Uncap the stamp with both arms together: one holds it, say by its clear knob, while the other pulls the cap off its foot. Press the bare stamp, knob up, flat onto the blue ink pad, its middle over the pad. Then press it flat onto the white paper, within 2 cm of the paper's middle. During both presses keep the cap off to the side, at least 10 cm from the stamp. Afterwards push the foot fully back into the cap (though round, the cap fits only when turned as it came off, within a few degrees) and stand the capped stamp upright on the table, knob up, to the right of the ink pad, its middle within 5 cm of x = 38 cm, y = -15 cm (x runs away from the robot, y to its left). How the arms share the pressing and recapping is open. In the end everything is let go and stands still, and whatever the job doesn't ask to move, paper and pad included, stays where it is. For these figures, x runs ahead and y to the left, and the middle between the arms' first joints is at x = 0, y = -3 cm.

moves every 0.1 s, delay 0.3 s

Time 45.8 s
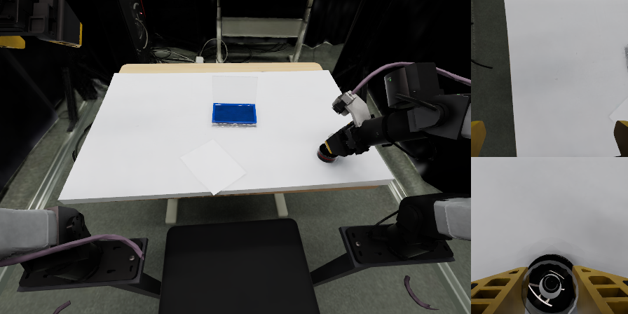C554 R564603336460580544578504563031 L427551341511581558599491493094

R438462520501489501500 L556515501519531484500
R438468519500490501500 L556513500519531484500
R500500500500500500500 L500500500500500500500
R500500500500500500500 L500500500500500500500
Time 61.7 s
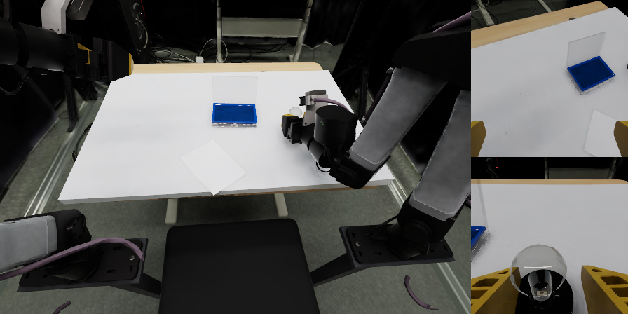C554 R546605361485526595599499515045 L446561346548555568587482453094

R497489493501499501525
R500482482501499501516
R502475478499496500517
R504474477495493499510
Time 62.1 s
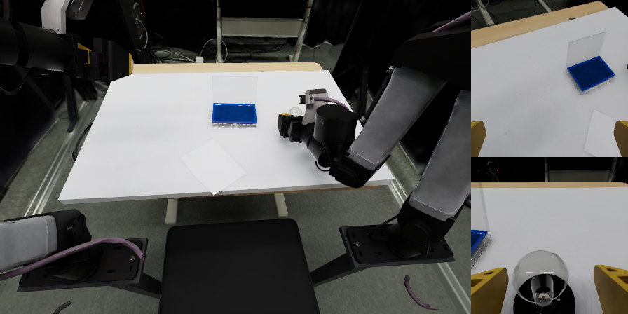C554 R546605361486527595599499515068 L446561346548555568587482453094

R504478484491489498508
R500480489490485499500
R497483495488481499500
R490481499487478498500
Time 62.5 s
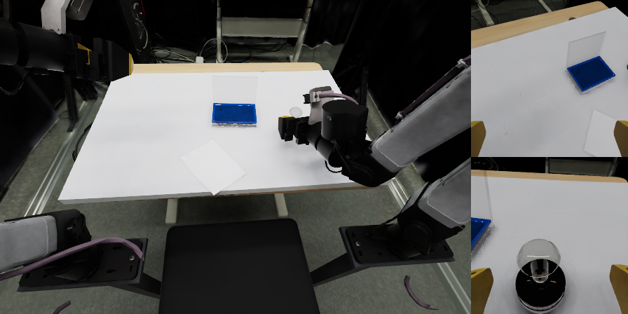C554 R548601355485535592598494519089 L446561346548555568587482453094

R486476502487475499500
R485475502487474499500
R485476502487473498500
R485476501487472498500
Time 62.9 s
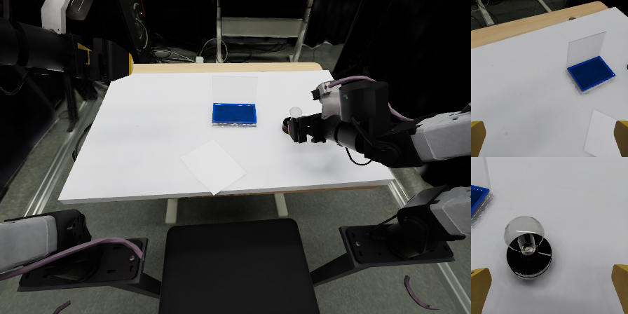C554 R552601352478556580595493531091 L446561346548555568587482453094

R486478502491475499500
R487483502493478500500
R488489500497484501500
R489490501500489502500
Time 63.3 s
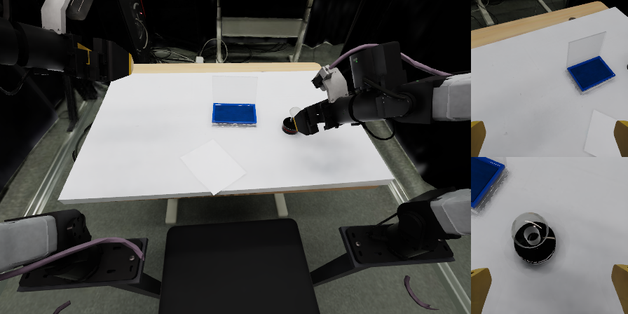C554 R553597353469574560587497549091 L446561346548555568587482453094

R491491500501492502500
R493492500501494502500
R494493501502496502500
R495493501502496502500
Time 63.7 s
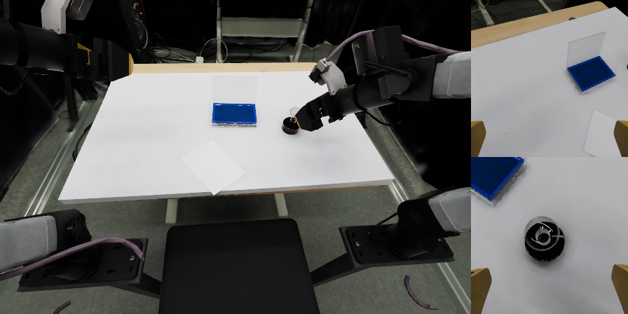C554 R552596353463577551580500560091 L446561346548555568587482453094

R496494501501497502500
R497494502
R498497501
hold
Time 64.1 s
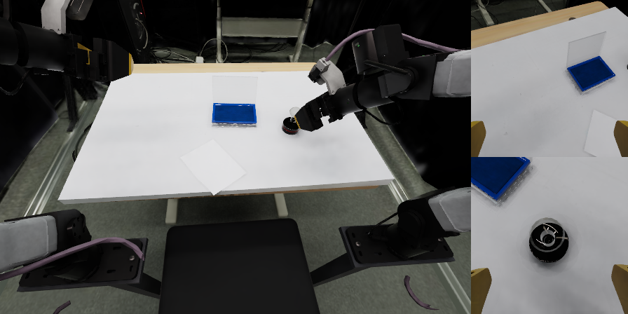C554 R551595353460577550578500562091 L446561346548555568587482453094

hold
hold
hold
hold
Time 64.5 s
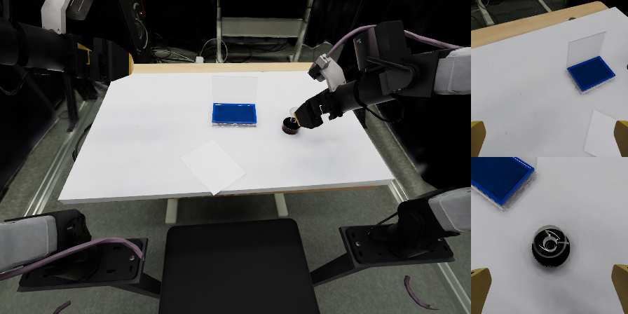C554 R550593353458576550577501563091 L446561346548555568587482453094

R493510506
R486519512
R483526516500501499489
R482527514499501499489
R487523511499502499489
R491519509499503499494
R494509507
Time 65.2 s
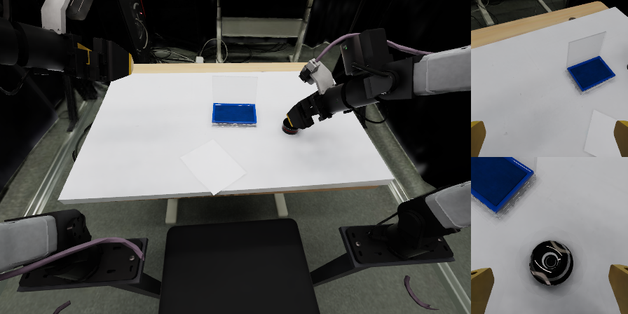C554 R545600358457575550576501565081 L446561346548555568587482453094

R496504504
R497499503
R497498503
R497498503
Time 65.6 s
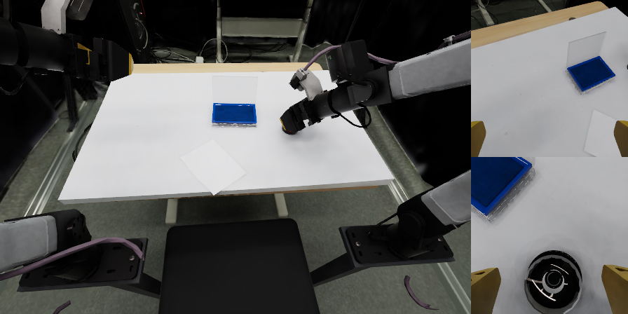C554 R544605360458577549577501564076 L446561346548555568587482453094

R497498502
R498499502
hold
hold
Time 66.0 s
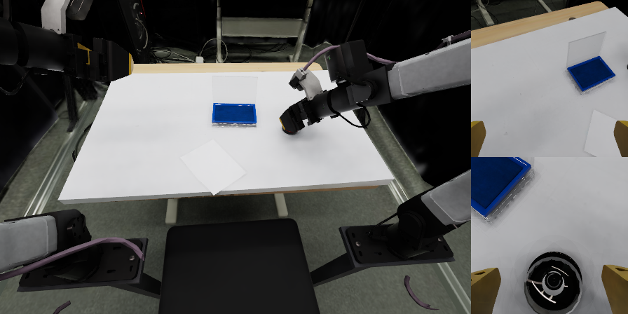C554 R543605360458576549577501563076 L446561346548555568587482453094

hold
hold
hold
R500500501500499500487
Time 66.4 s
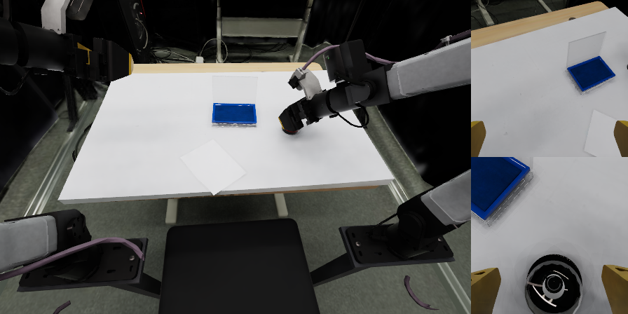C554 R543605361459576550578501563076 L446561346548555568587482453094

R501500501500499500487
R501500501500499500484
R502500501500499500489
R502500501500500500486
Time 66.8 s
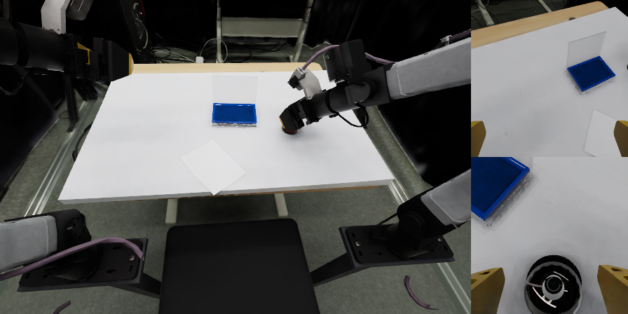C554 R543605361459576550578501562067 L446561346548555568587482453094

R502500500500500500491
R502500500500500500490
R502500500500499500493
R501500500500499500460
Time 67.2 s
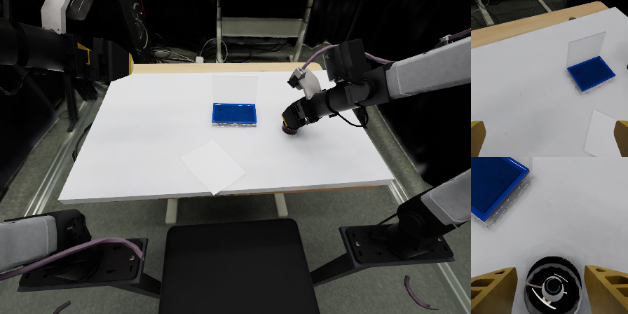C554 R543605361459576550578501562048 L446561346548555568587482453094

R501500500500499500460
R501500500500500500470
R501500499500500500470
R500500499500500500470
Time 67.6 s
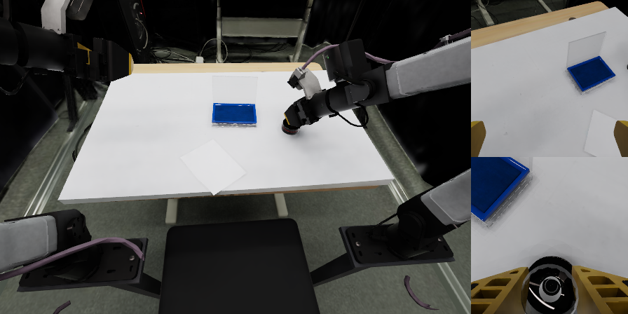C554 R543605361459576550578500563031 L446561346548555568587482453094

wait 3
R500484499
R500467499
R491448500501497501490
R480431506506495503490
R463431506507490504490 L509504501504505498500
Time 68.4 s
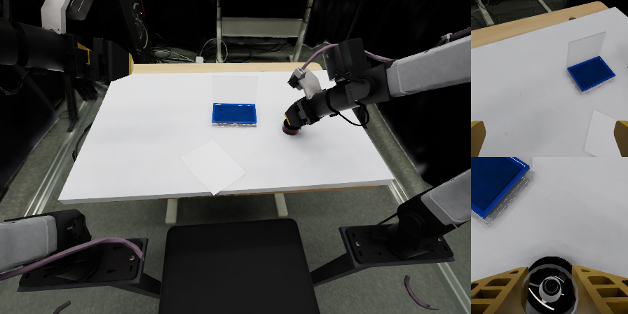C554 R543605360460578548578501563031 L446561346548555568587482453094

R450441499506485503490 L519508502508510495500
R441452494504482502490 L533519499510518491500
R438462493502481501490 L544530495509524488500
R438470493501481501490 L552532493509528486500
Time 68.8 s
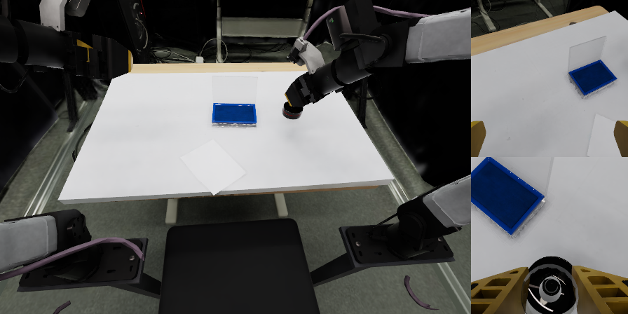C554 R538587361457578546574501567031 L446560348549551571586485452094

R438472492500481500490 L554535491507529485500
R438470492501481501490 L553538489505530484500
R436468492501480501490 L552539487504530485500
R445473492501482501490 L555539488501529486500
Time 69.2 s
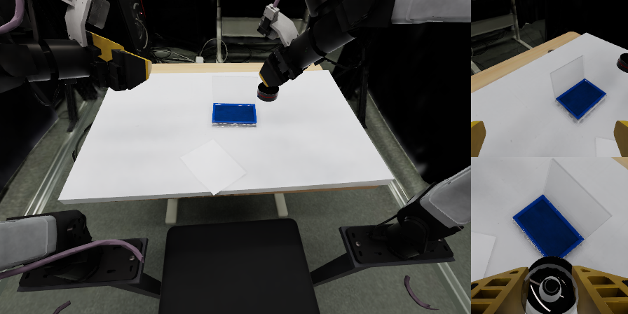C554 R519574359448577537559501581031 L457562351567530568573494432094

R452477493501484501490 L557539489499528487500
R471488494501490501490 L555535493494521490500
R483495495501494501490 L552533497489515493500
R492500495500497500490 L545521502490508496500
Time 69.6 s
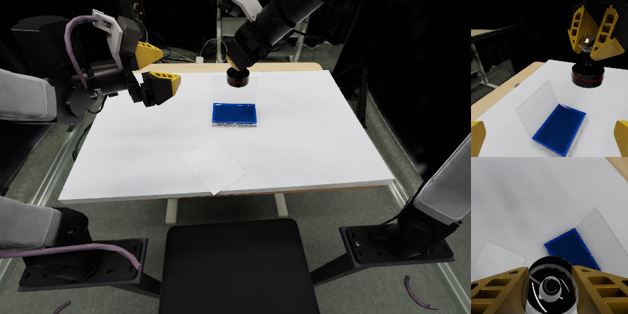C554 R500564358442577527543501590031 L472568353587507549549507413094

R493500496 L538510510493503498500
R494501496 L523505510495499499500
R494501495 L512505507496497500500
R495502496 L504508504496497500500
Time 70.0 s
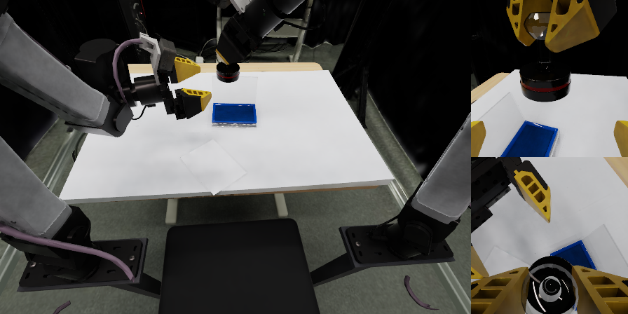C554 R496561358440576525538500593031 L490575352595502531531501405094

R497501498 L504508503496498500500
L504508501496499500500
L504508501497500500500
L503507501
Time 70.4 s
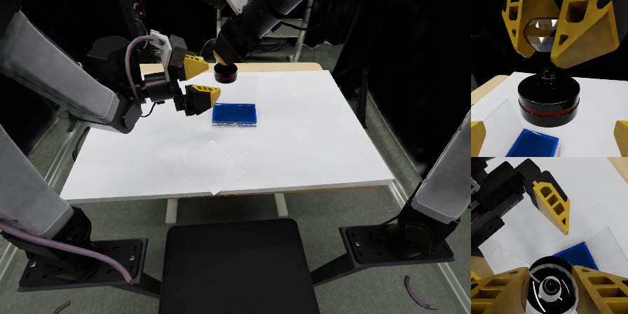C554 R495562357440576523537500593031 L492575353595501532532500405094

L502504500
hold
hold
hold
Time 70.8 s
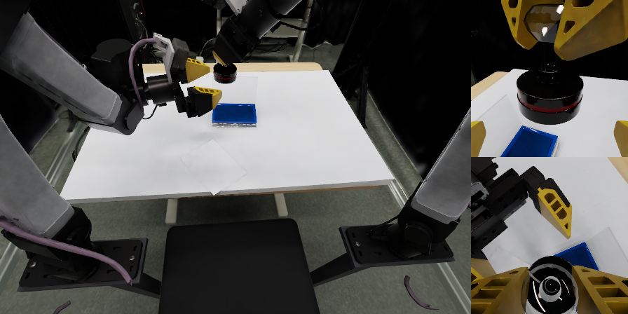C554 R495562357439576523536500593031 L493577354594502533533498406094

hold
L506500502500500500495
L512500504500500500495
L515499507500500500492
L515500508499499500494
L513501508499498500492
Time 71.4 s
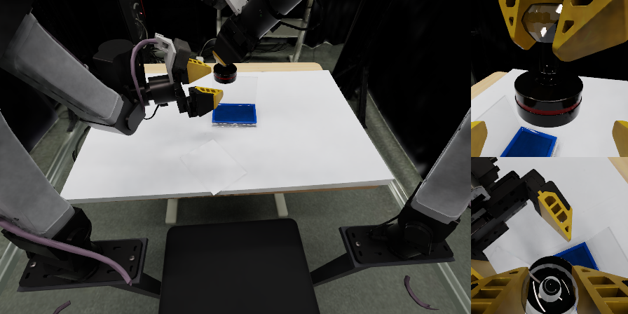C554 R495562357439576523536500593031 L494577354595502532532498405091

L512502507499498501495
L507502506499499501492
L503501505499499500494
L500502503
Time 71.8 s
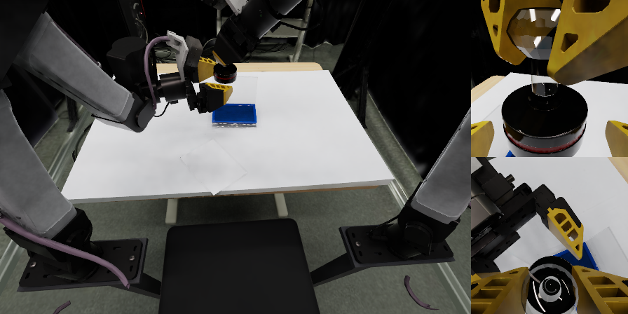C554 R495562357439576523536500593031 L499576355595502532532498405080

L500502501
hold
hold
L500501500500500501493
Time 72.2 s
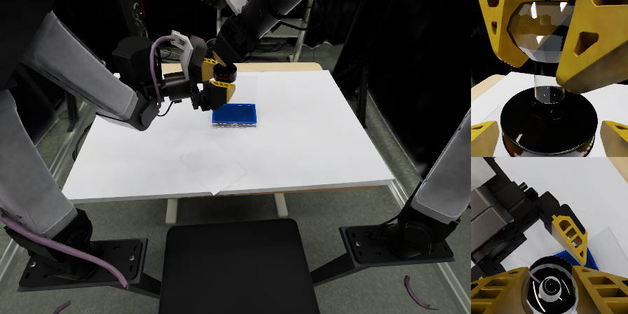C554 R495562357439576523536500593031 L501576357595502532532498405074

L500501500500500501493
L500500500500500500492
L500499500501500500495
L500499500501500500460
L500499500501500500460
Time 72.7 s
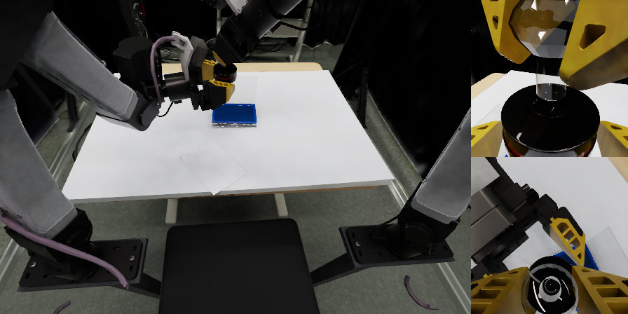C554 R495562357439576523536500593031 L501577357594503533533497406066

L500499501501500500460
L500499500501500500460
L500503500501500500460
L500508500
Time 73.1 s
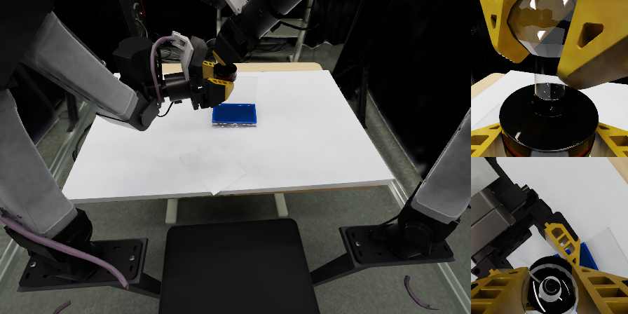C554 R495562357439576523536500593031 L501577357595503533533497406053

L499513500
L499517500
L499521499
R500498498 L499524499497500501490
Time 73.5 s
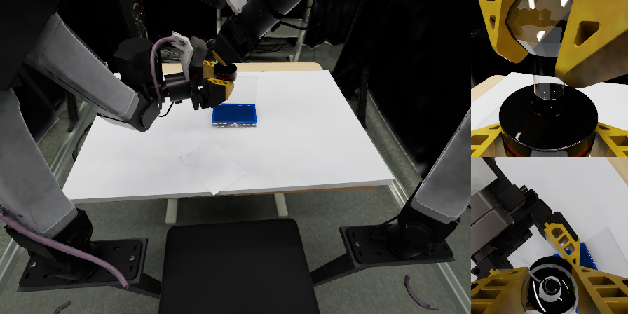C554 R495562357440576524536500593031 L501577357595501533533499405053

R500497497 L498528498497500502490
R499497497 L498531497496500502490
R499497497 L490526494497499502490
R501498499 L482522490497499502490
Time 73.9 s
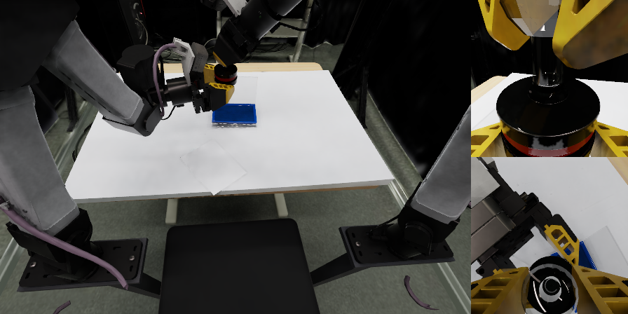C554 R495562357441577524537499593031 L501581358595500532532500405053

R502498501 L461516485497500501490
R502498501 L442512482496500501490
R507512511501507499490 L428505487495501501490
R512525521501513499490 L426494490497503501490
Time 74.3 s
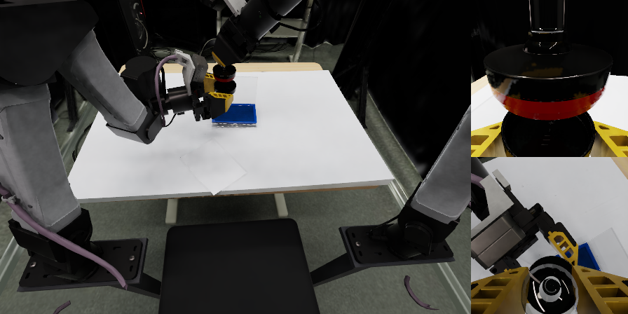C554 R494562356439576522535501594031 L499585356594500533533500406053

R521547533500520498490 L439486492500505500490
R530561540499526497490 L453486491501507500490
R530566538498526496490 L476491489500508500490
R527569531497524496490 L489491490501507500490
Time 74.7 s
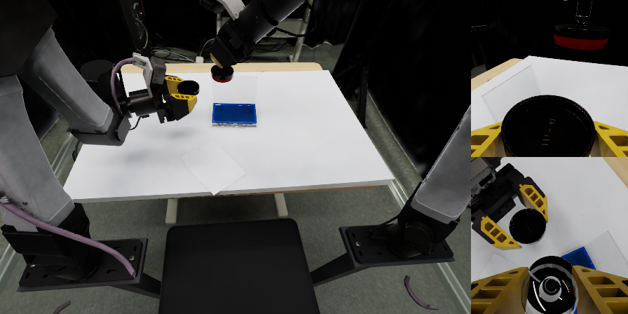C554 R493568360438574527541501591031 L472586358592502540540497408053

R516567517496517495490 L497492491501505500490
R511568506495512494490 L497492494502503500490
R510552502496508494490 L496492496
R510534501497506495490 L496492496
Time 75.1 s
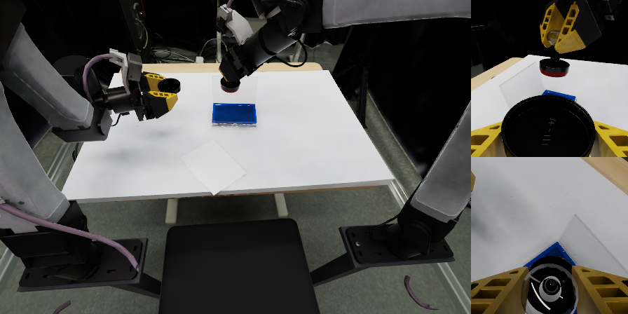C554 R498580370443572540558500581031 L467586357594502535535496406052

R508521501498504496490 L496493497
R506518501499503496490 L498496498
R506518501499502496490
R506518501499502496490
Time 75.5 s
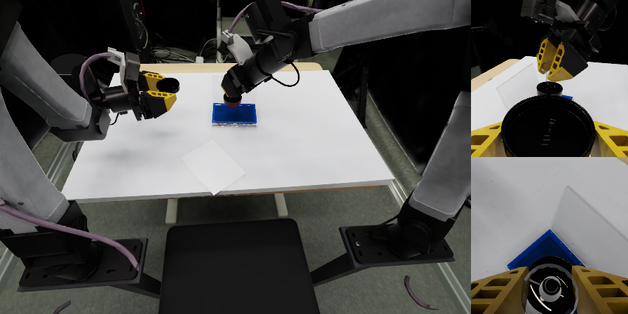C554 R499591371448574542564502577031 L467585356594502533533497406052

R505517500498501496490
R504513500498501497490
R503507500
R502502500
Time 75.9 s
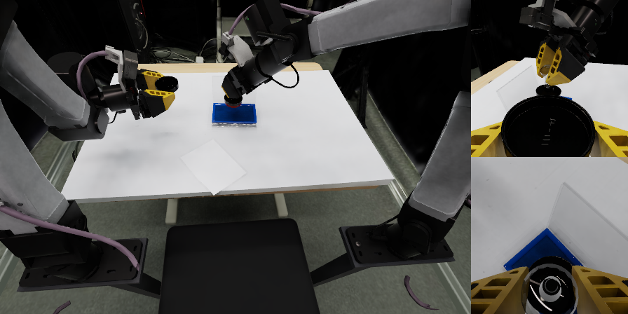C554 R500593371449575543565501576031 L467584355595501533533498405052

hold
hold
hold
R500508500
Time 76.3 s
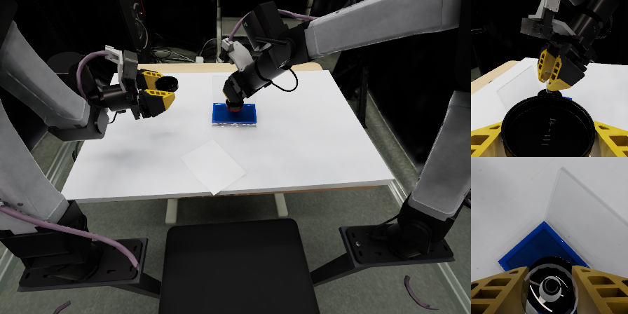C554 R501595371451576542566501576031 L467584355595501533533498406052

R500516501
R501521500
R502523499
R502519499
R501516499
R501516499
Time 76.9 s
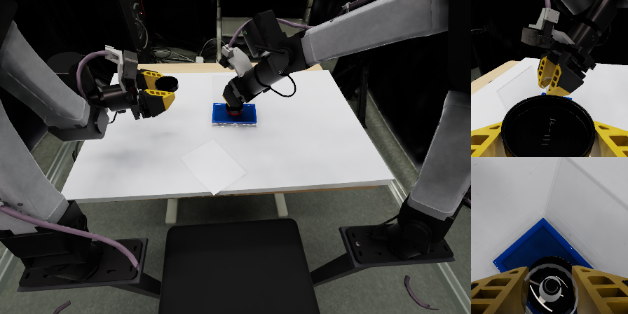C554 R501600371451576542566501575031 L467584355595501533533498406052

R501517499
R502517498
R503517496
R503517496498500498490
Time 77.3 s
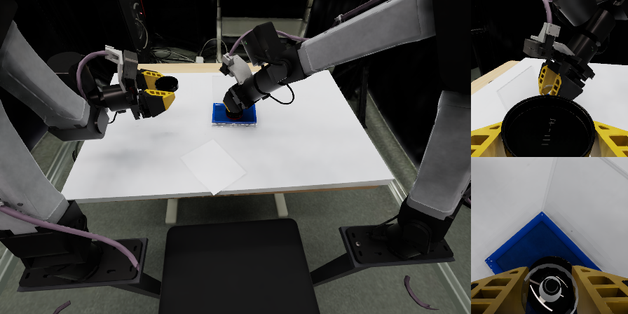C554 R501604371450575543566500575031 L467584355595501533533498406052

R503517496498500498490
R504517496497500497490
R505517496497500497490
R505517496497500497490
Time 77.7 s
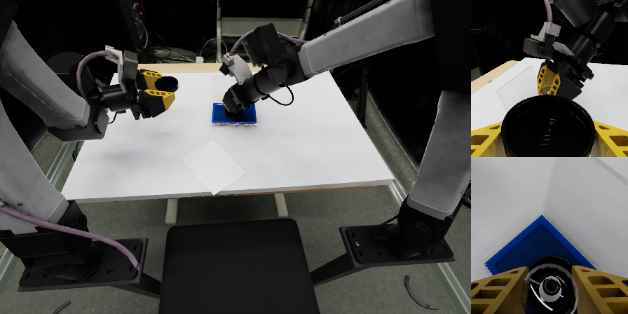C554 R500604371449574544566500575031 L467584355595501533533498406052

R505517496497500497490
R499504502497500497490
R494492508497500497490
R492468505497499497490
R492445501
R485440479504494503490
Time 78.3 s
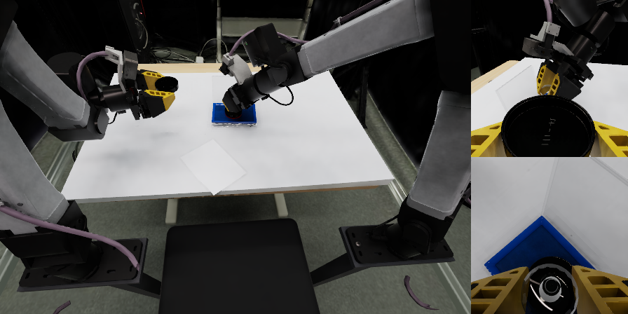C554 R500604372450575543566500576031 L467584355595501533533498406052

R474438460508489507490
R470446438508485508490
R473461426506484507490
R477476425504485505490
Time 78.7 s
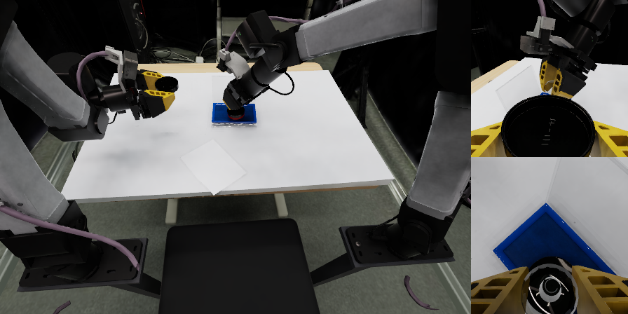C554 R500600368455582536564501577031 L467584355595501533533498406052

R478481426503485505490
R480487434503487506490
R482491441503488507490
R491501467503493506490
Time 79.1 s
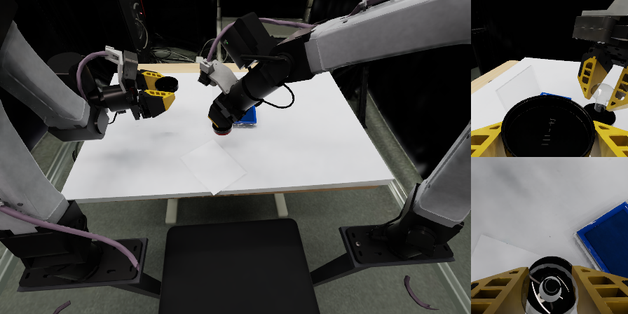C554 R492595343447580529548500588031 L467584355595501533533498406052

R498509488502497505490
R500500500502499505490
R499494502502500503490
R498490503501500503490
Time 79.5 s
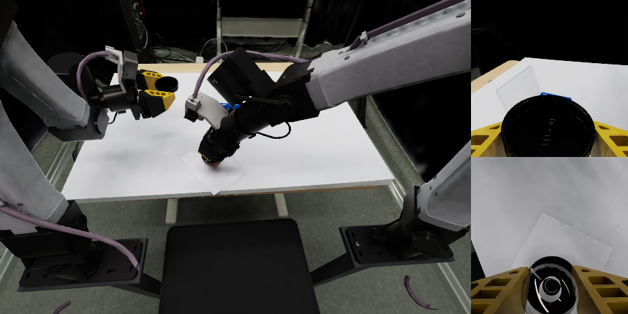C554 R487601324442578522536501593031 L467584355595501533533498406052

R497489503502500503490
R497489503502500503490
R497489503502500503490
R497489503502500503490
